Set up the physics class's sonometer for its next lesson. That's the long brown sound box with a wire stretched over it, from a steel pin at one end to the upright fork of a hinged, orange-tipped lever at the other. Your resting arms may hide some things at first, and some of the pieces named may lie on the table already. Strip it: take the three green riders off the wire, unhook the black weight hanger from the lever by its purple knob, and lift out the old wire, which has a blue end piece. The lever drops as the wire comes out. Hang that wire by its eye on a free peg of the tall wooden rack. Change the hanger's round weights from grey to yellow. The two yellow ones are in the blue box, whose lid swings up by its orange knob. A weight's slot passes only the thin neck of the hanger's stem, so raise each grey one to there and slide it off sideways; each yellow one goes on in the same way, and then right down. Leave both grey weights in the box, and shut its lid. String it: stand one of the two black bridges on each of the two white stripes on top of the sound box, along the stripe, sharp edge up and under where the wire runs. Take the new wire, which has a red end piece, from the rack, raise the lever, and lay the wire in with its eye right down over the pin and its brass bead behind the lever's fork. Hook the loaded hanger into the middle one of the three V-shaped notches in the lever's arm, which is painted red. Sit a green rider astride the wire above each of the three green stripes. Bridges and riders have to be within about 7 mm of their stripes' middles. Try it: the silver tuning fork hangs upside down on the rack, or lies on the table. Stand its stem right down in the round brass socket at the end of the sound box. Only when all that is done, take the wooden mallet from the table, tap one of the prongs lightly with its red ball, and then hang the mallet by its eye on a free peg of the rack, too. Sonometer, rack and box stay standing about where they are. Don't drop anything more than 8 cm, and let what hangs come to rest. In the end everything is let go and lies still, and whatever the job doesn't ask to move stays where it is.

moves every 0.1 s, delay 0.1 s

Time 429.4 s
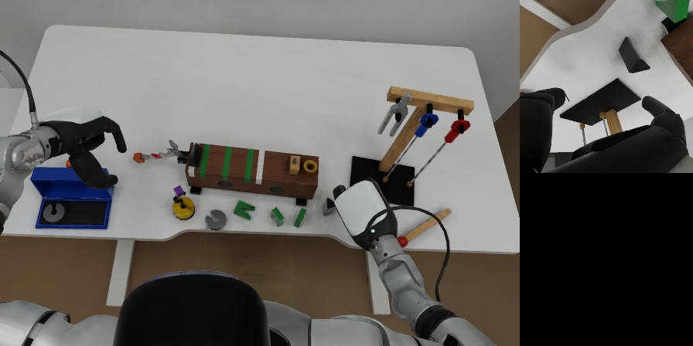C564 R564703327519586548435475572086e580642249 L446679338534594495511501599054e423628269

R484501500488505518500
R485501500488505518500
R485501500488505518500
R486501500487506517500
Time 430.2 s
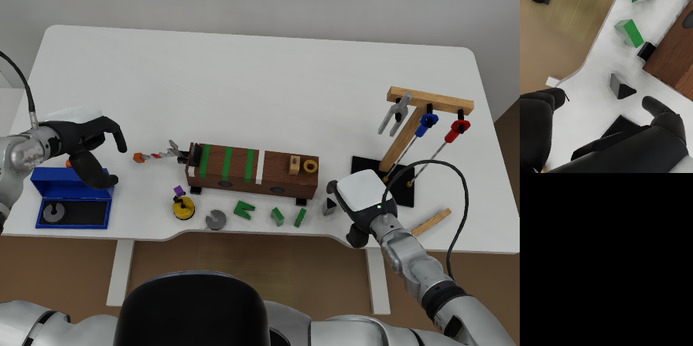C564 R557705326491598519456478587086e580640253 L446679338535594495511501599054e423628269

R490500501491504512500
R490500502492504511500
R493499501496502507500
R496498501499500503500
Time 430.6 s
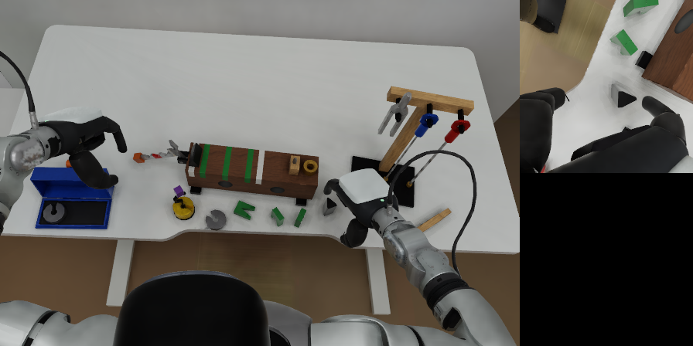C564 R555706326479597509464484592086e580641255 L446679338535594495511501599054e423628269

R497498502
R497498502
R498498503
R497497503
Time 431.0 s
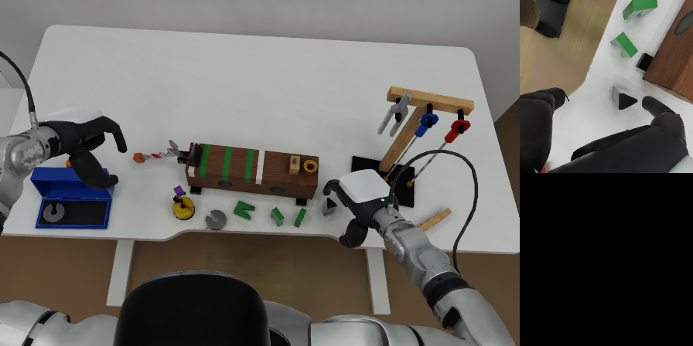C564 R555706326478597509464484592086e580641255 L446679338535594495511501599054e423628269

R498497502
R498499501
R498499501
hold
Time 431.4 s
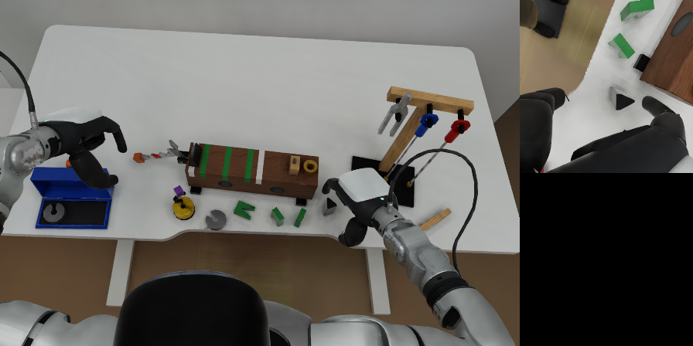C564 R554706327478597509463483591086e580641256 L446679338535594495511501599054e423628269

hold
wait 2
R500507500
R500513500
R501519499
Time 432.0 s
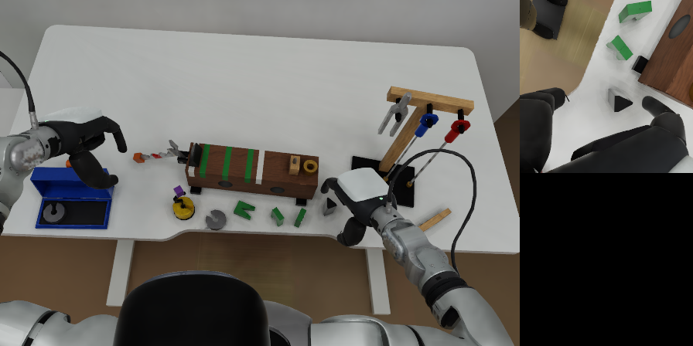C564 R554706327477597510463482591086e580642256 L446679338535594495511501599054e423628269

R502520498
R502515498
R503509496500499500496
R503504495
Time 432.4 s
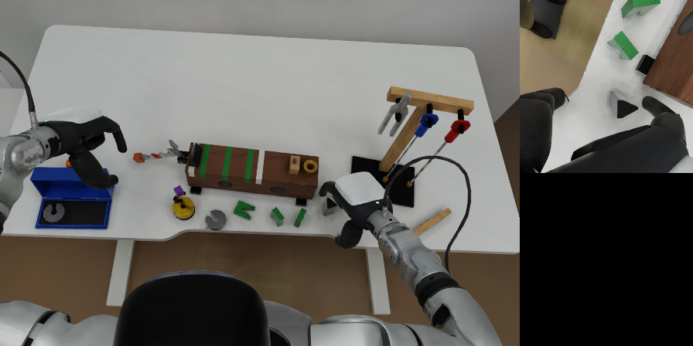C564 R554712327477597510463482591086e578645257 L446679338535594495511501599054e423628269

R502500495500499500493
R503499493499500499493
R505497493499501499491
R505495494500501500493
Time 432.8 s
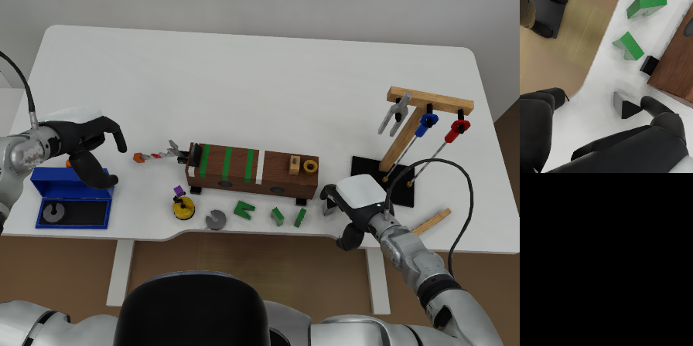C564 R555711326477597510462482591079e579644256 L446679338535594495511501599054e423628269

R505495495500500500490
R504496495500501500492
R502498496
R501499498
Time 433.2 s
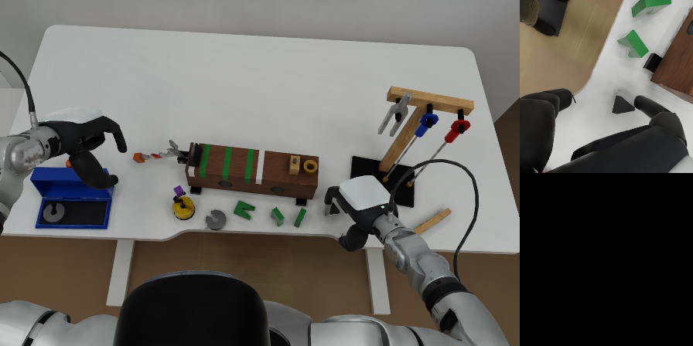C564 R556710324478597510462482591068e579643255 L446679338535594495511501599054e423628269

R502499499
R503500499
R503500499
R502501499
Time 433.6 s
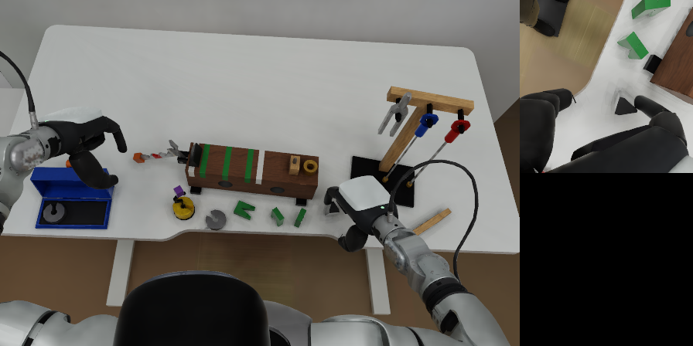C564 R556709324478597510462482591068e580643254 L446679338535594495511501599054e423628269

R502501499
R502501499
R501501498
hold
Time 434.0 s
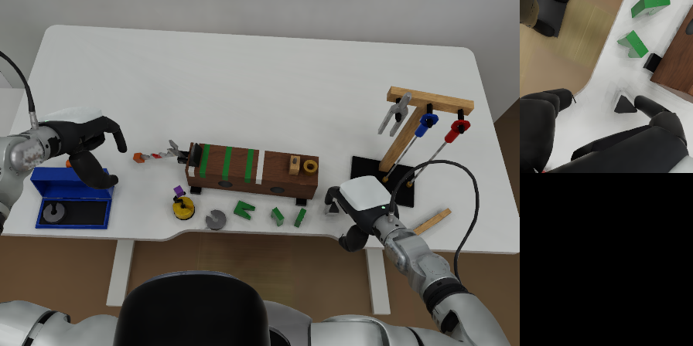C564 R556709324478597510463482591068e580642254 L446679338535594495511501599054e423628269

hold
hold
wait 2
R497500499499507502500
R495500497499515504500
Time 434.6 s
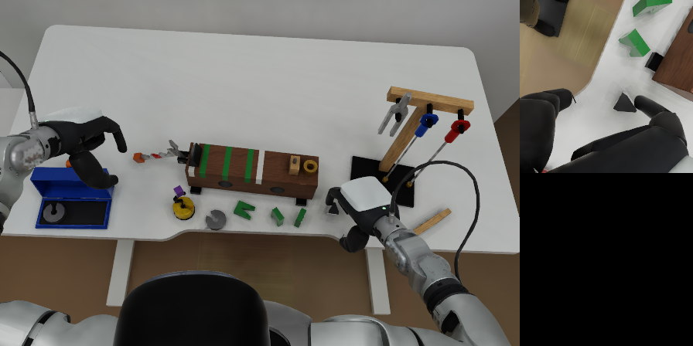C564 R556710324478597510465482592068e579643253 L446679338535594495511501599054e423628269

R493499497499521506500
R492498498499522506500
R493497498499518505500
R494497497498514504500
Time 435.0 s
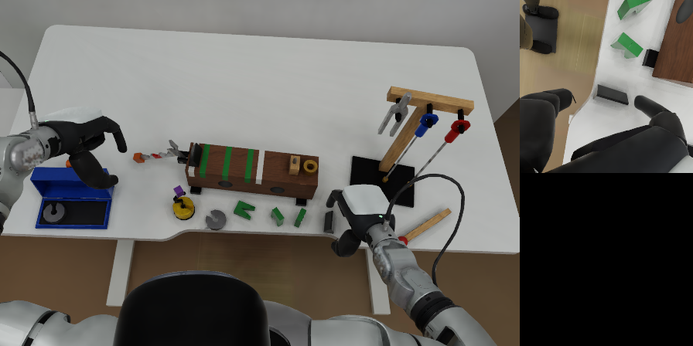C564 R554710322474596514490483598068e579645250 L446679338535594495511501599054e423628269

R496498496498511504500
R495497495498511505500
R497498497499507503500
R497498499500503501500
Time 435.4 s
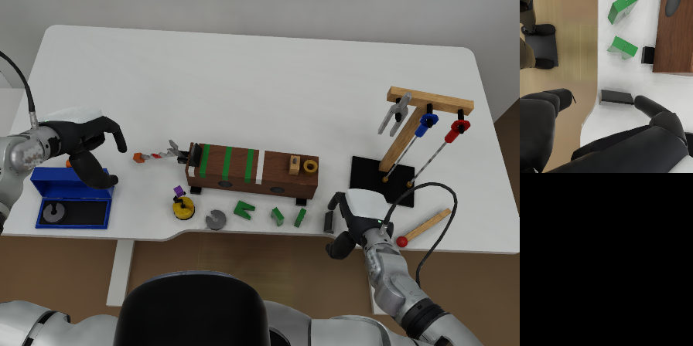C564 R554709320471595515504486599068e578647248 L446679338535594495511501599054e423628269

R498499500
R497499500
R496500500
R497500500
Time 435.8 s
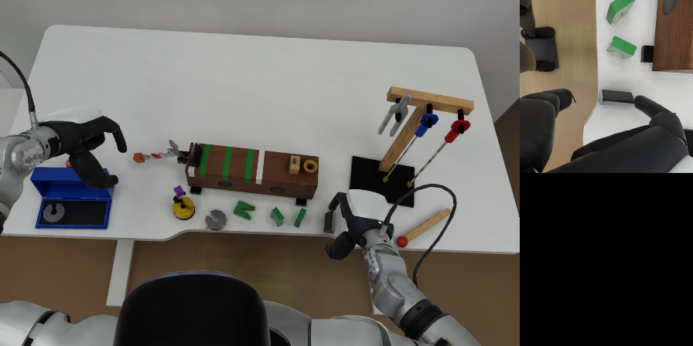C564 R553709320471595515505486599068e578647247 L446679338535594495511501599054e423628269

hold
hold
hold
hold
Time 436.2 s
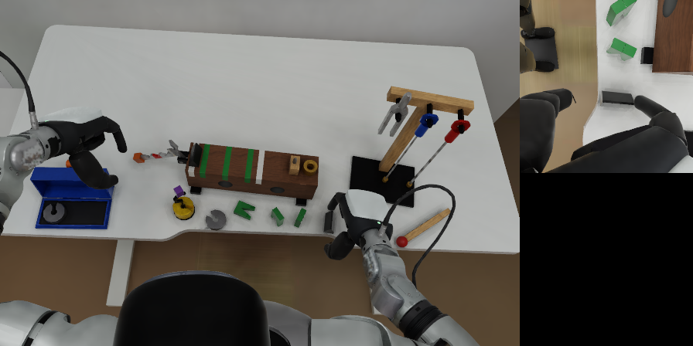C564 R553709320471595515504486599068e578647247 L446679338535594495511501599054e423628269

hold
hold
R500495502497502496500
R502490505495503492500
R503489506493505489500
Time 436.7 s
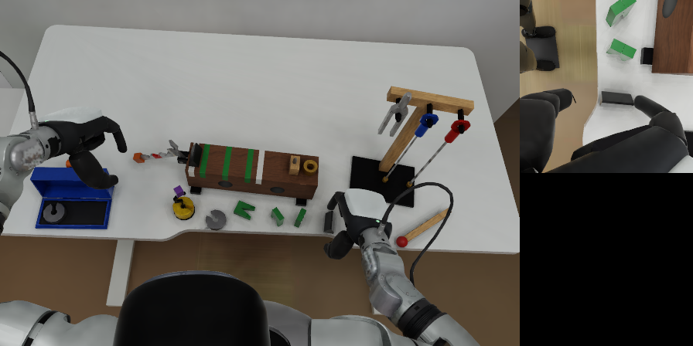C564 R552707321474596513505488599068e578648250 L446679338535594495511501599054e423628269

R506492505492506488500
R508500504492506488500
R508506502492506488500
R506508500494504491500
